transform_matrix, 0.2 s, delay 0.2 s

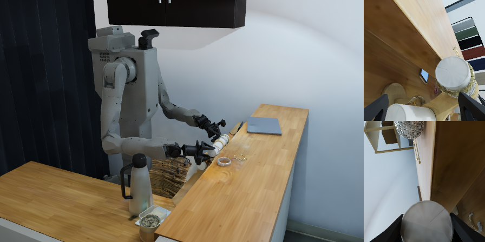R 636 -315 210, 87 48 -14, -18 3 -98, 49. L 614 -58 187, 76 -59 -26, -6 -46 88, 78. Base. Head 0 40. Camera 1034 -1834 960, -33 88 -34, 94 35 0
right matrix: 0.465 -0.179 0.867 0.636 -0.878 0.033 0.477 -0.315 -0.114 -0.983 -0.142 0.210; gripper: 0.049
left matrix: 0.642 -0.062 0.765 0.614 0.659 -0.465 -0.591 -0.058 0.392 0.883 -0.257 0.187; gripper: 0.078
base: 0.000 0.000 0.000
head: 0.000 0.697

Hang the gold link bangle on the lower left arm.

right matrix: 0.464 -0.180 0.867 0.636 -0.878 0.033 0.477 -0.315 -0.115 -0.983 -0.143 0.210; gripper: 0.045
left matrix: 0.565 -0.141 0.813 0.570 0.455 -0.769 -0.450 -0.061 0.688 0.624 -0.371 0.142; gripper: 0.080
base: 0.000 0.000 0.001
